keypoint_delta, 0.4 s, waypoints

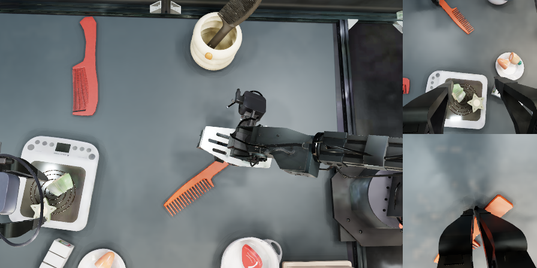R 118 841 91, -18 98 4, 95 19 -25, 0. L -193 630 -4, 68 74 -3, 2 -7 -100, 54. Camera 854, 9 98 16, 100 -9 0

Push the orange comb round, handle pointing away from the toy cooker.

R532507447502500499511500497 L501500500499501500499501500
